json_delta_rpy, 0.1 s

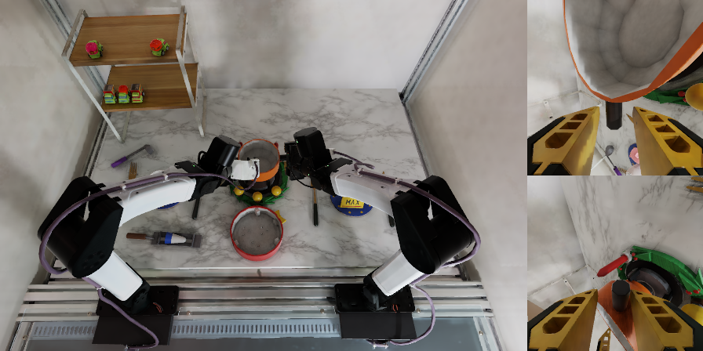R 386 -92 115, 67 32 -67, -69 -5 -72, 37. L 367 80 110, 69 -16 -71, -72 -3 -70, 37. Camera -109 -6 850, 50 -1 -86, -1 -100 1

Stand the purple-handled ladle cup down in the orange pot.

{"right": {"position": {"x": -7.6, "y": -3.4, "z": 6.4}, "grip": 0.41}, "left": {"position": {"x": -6.5, "y": 2.3, "z": 8.5}, "grip": 0.41}}
